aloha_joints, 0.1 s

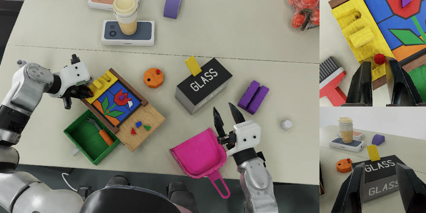R joints 8 -31 -18 -47 41 37 13, 288 -140 181, 89 46 -5, 46 -89 4, 33. L joints -45 75 -32 9 -28 32 -68, 312 219 95, 25 -48 -84, -88 -47 0, 13. Camera 70 -22 728, 34 6 -94, 16 -99 0
[-0.791, 1.311, -0.550, 0.156, -0.494, 0.562, -1.184, 0.16, 0.143, -0.541, -0.310, -0.821, 0.713, 0.640, 0.229, 0.41]

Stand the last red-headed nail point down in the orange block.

[-0.866, 1.358, -0.538, 0.132, -0.504, 0.622, -1.262, 0.00, 0.143, -0.541, -0.310, -0.821, 0.713, 0.640, 0.229, 0.42]
